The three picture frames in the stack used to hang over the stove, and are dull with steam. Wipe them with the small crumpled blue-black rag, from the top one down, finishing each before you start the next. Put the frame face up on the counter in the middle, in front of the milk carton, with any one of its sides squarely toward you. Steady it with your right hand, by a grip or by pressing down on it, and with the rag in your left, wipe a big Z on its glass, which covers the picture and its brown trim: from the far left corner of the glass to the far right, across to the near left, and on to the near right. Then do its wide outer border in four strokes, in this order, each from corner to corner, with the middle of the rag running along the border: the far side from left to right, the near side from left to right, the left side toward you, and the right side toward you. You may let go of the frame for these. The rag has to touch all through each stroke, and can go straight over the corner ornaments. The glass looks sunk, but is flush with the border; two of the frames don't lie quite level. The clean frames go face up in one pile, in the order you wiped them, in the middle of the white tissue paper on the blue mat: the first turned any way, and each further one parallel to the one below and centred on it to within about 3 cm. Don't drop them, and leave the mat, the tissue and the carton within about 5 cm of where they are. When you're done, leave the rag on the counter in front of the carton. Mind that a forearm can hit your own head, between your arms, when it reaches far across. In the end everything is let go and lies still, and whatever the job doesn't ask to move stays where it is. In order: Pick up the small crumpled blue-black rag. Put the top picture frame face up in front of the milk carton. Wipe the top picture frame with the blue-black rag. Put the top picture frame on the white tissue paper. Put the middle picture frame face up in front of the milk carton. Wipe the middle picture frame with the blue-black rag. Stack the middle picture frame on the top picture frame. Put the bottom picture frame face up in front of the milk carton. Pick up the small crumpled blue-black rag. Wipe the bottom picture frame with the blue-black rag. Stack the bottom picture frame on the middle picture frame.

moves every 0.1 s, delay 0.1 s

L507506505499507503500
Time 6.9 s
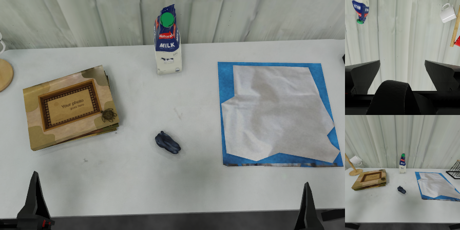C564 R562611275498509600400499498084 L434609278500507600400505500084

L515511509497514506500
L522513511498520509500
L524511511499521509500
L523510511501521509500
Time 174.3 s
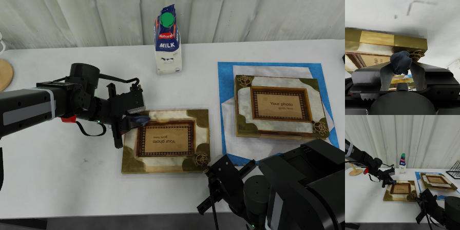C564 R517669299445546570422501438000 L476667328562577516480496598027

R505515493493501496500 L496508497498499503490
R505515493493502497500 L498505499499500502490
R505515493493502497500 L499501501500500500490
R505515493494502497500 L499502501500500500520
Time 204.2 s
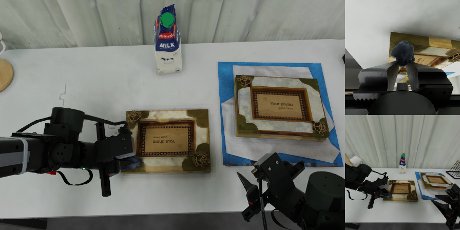C564 R539657293447552567421499439041 L473664300564575516481496598013

L493513495498498507490
L493513495498498507490
L493513495498499507490
L493513495498499507490
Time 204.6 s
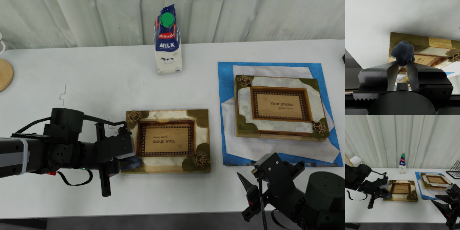C564 R539657293447552567421499439042 L473664300564575516480496598013

L493513495498499507490
L493513495498498507490
L493513495498499507490
L493513495498499507490
L493513495498499508490
L493513495498499508490
L508512494498499506490
L523512492498500505490
L533511490498501504490
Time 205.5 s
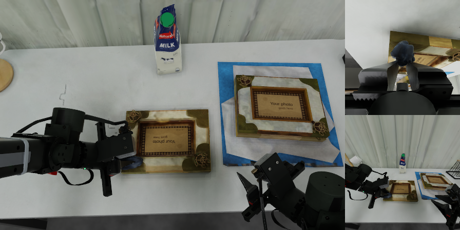C564 R539657293448552567421499439042 L475664301564575517480495598013

L535512489497500504490
L536512488495499504490
L536511487495499504490
L535512486495499504490
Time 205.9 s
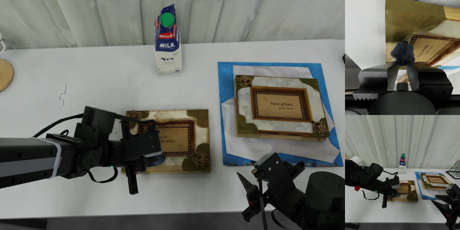C564 R539657293448552567421499439042 L491664302564574518481492598013

L535512486494499504490
L535512486494500504490
L535512485495500504490
L536512485495500504490
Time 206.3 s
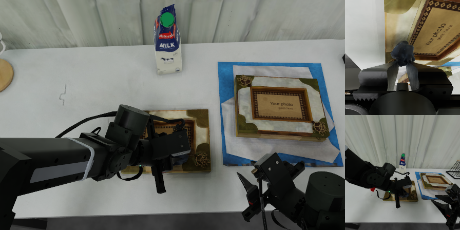C564 R539657293448552567421499439042 L503664302564575518481492598013

L535512485495500504490
L532512485495500504490
L529512485494499504490
L515501490496499503490
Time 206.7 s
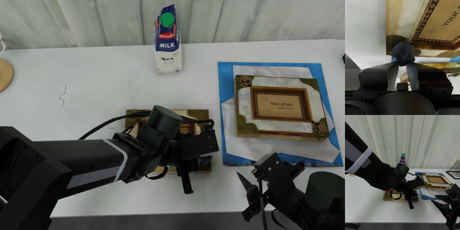C564 R539657293448552567421499439042 L517664302564575518481492598013

L502489494498499502490
L483488505
L474488517
L473490521
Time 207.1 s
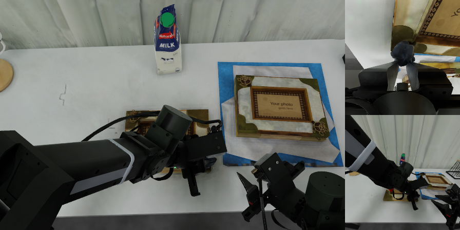C564 R539657293448552567421499439042 L515662302561578517480495598013

L475491520
L476492519500502498490
L477493517
L476495518
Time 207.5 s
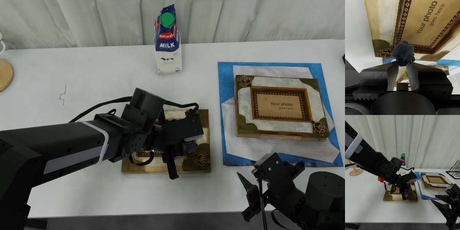C564 R539657293448552567421499439042 L504661311561577518479495598013

L475496518
L477496516
L475497517
L475496518
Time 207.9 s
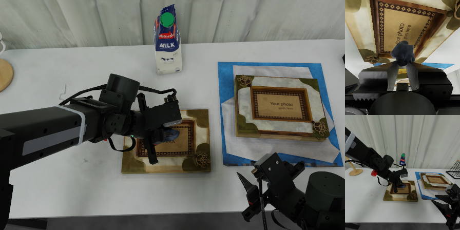C564 R539657293448552567421499439042 L495660317561577518479494598013

L477497516
L476497516
L475497517
L477496516
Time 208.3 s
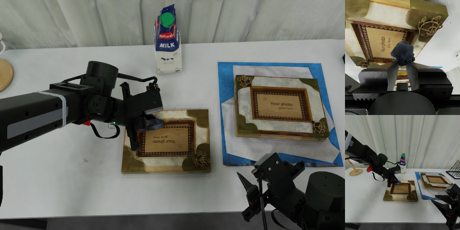C564 R539657293448552567421499439042 L485660325561577517479494598013

L476500516
L476503517
L478504515
L487507506
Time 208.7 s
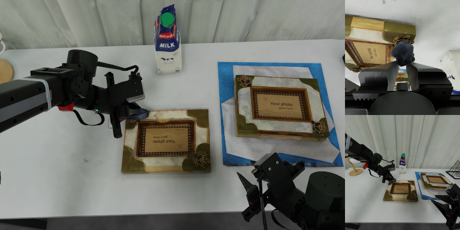C564 R539657293448552567421499439042 L473661334561577517479495598013

L497511499498502499490
L501512495497501501490
L499511495497500502490
L499512479497500503490
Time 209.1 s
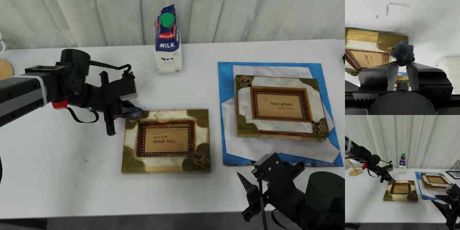C564 R539657293448552567421499439042 L471663334562577516480495598013

L499512465496500502490
L500513456493500502490
L499514452492500503490
L498514449492500504490
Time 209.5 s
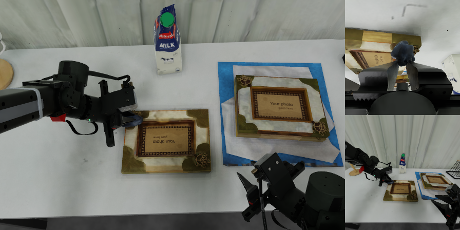C564 R539657293448552567421499439042 L472663327563575518480493598013

L496515447493500504490
L495514462493499504490
L495513463493499504490
L495514454492499505490
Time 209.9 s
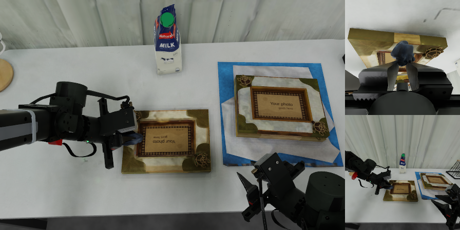C564 R539657293448552567421499439042 L473663314564575519481492598013

L495515447492499505490
L495514462492499505490
L494514467492499505490
L493514463491499505490
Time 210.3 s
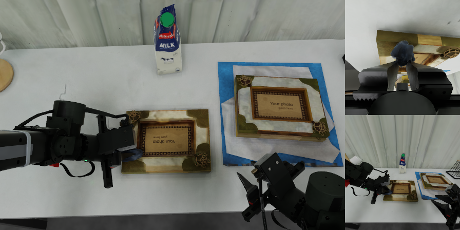C564 R539657293448552567421499439042 L473664304564575519481492598013

L496502475494499503490
L500491492497500501490
L512489505
L525487516
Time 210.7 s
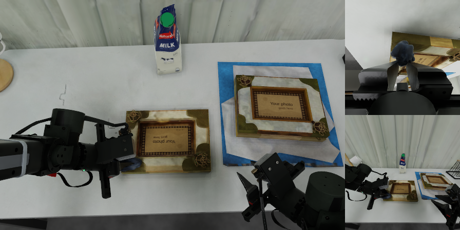C564 R539657293448552567421499439042 L474663300562576516481495598013

L528489517
L527494516
L528497518
L527497516
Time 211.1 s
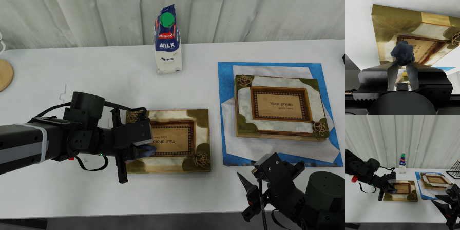C564 R539657293448552567421499439042 L485660309563576516482494598013

L527497516
L529497519
L527498517
L527498516
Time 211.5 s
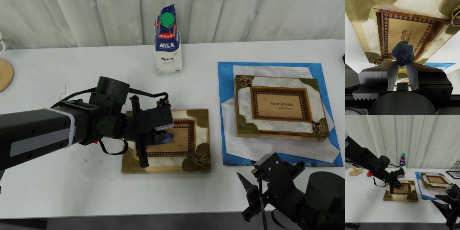C564 R539657293448552567421499439042 L495660316563576516482494598013

L528498518
L527497516
L527497516
L528498519
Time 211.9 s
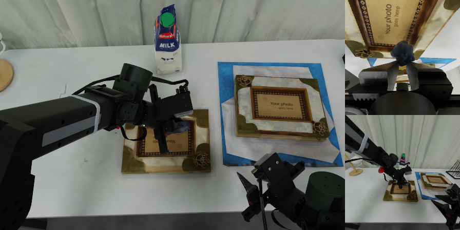C564 R539657293448552567421499439042 L505659324563576516482494598013

L526498517
L526501515
L528504517
L526506516
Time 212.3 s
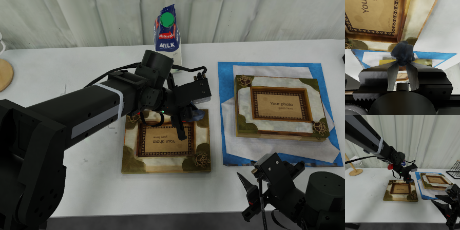C564 R539657293448552567421499439042 L516659332563576516481494598013

L514510507
L503514501498499502490
L497514499498498503490
L495511499498498503490
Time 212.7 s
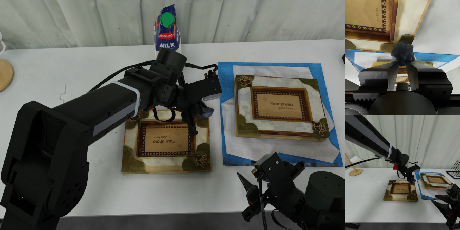C564 R539657293448552567421499439042 L519663334562577515482495598013

L495511484498498503490
L496511468497499502490
L497511460495500503490
L498512456495500503490
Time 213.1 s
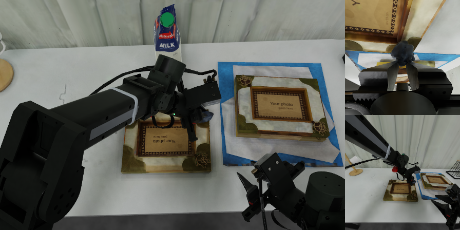C564 R539657293448552567421499439042 L519663329562576517481494598013

L497513453495500503490
L496512452495500503490
L496513452495500503490
L495513451495500504490
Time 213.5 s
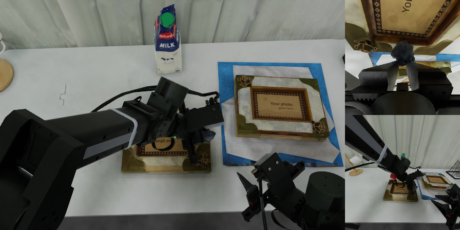C564 R539657293448552567421499439042 L519664314563576517481494598013

L495513452495499504490
L495513464494499504490
L494512470494500504490
L493513468494500504490
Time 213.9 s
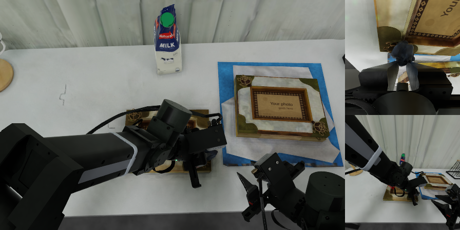C564 R539657293448552567421499439042 L520664305563576518481493598013

L494513471494500504490
L497499486496500502490
L500485497498500501490
L500487497
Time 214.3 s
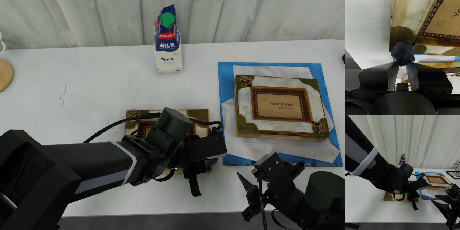C564 R539657293448552567421499439042 L519664300562577517481494598013

L502491501
L502495501
L501496500
L501496500
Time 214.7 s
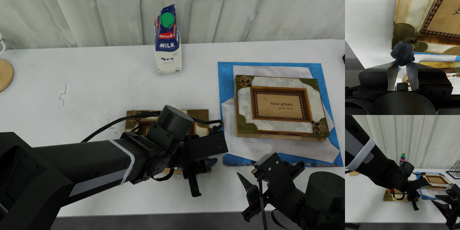C564 R539657293448552567421499439042 L519662299561578516481495598013

L501496500
L501497500
hold
hold
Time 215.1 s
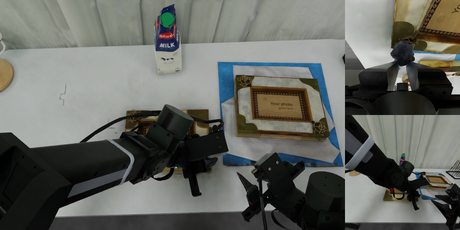C564 R539657293448552567421499439042 L519661300561577516481494598013

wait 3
L496497512
L490494524
L486494532500499499490
L484497531499499500490
L486500529498498501490
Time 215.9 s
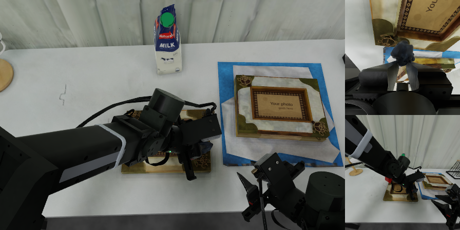C564 R539657293448552567421499439042 L515658311562576519478494597013

L487500528498496500490
L486503528498494500490
L485503530497493500490
L485503531497493500490
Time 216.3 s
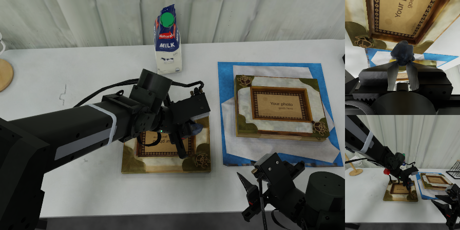C564 R539657293448552567421499439042 L510658323560577522471495596013

L485503531497493500490
L486504530497492500490
L486505530497492500490
L485505530497492500490
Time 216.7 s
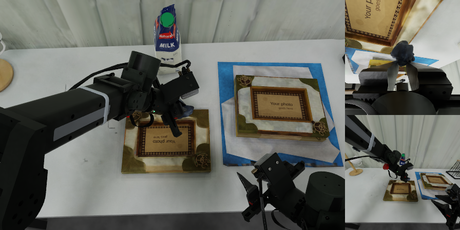C564 R539657293448552567421499439042 L505657335559576527462497592013

L484505531497492501490
L484505531498491501490
L484505531498491501490
L484506531497491501490
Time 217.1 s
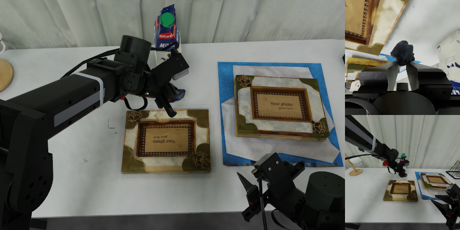C564 R539657293448552567421499439042 L500657347556577532452498588013

L483507530497491501490
L486516522497493501490
L489523516497495501490
L494528507498497501490
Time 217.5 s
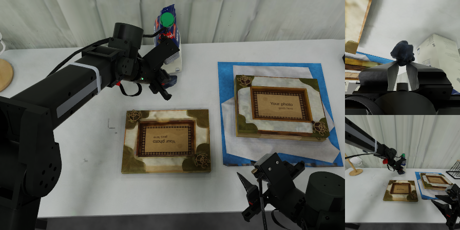C564 R539657293448552567421499439042 L495660357553577535445500583013

L496529502
L498522502
L498516502
L498511502
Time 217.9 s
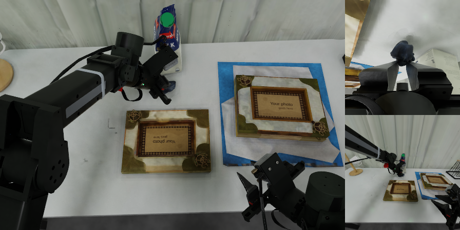C564 R539657293448552567421499439042 L495667357553578535444501583013

L497510502
L497508501500500501540
L497506501500500501540
L498505501500500501533
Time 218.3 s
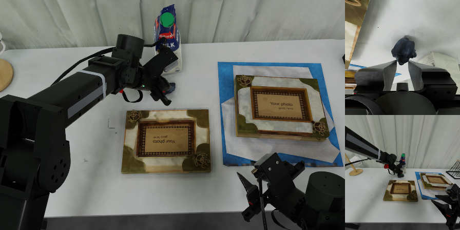C564 R539657293448552567421499439042 L495669357553578535444501583040

L498505501500500501514
L497506500
L497505500
L498503501
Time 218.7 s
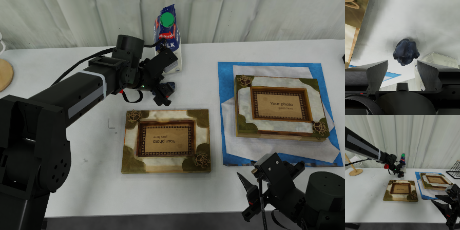C564 R539657293448552567421499439042 L494669357552578535444501583054

L499501500
R495502504498501501500 L495489494
R491503508496502501500 L490477489
R489505510494503501506 L486471486500497499500
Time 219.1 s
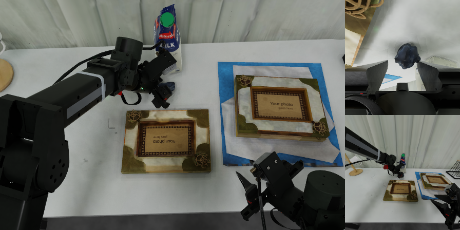C564 R537657295447553567421498439042 L492668354551579533444502583054

R490506509493504501506 L485473483501495497500
R490506509493504501506 L485486476499492496500
R490506509492504501500 L485493474499490495500
R490507509492504501505 L485496474499489495500
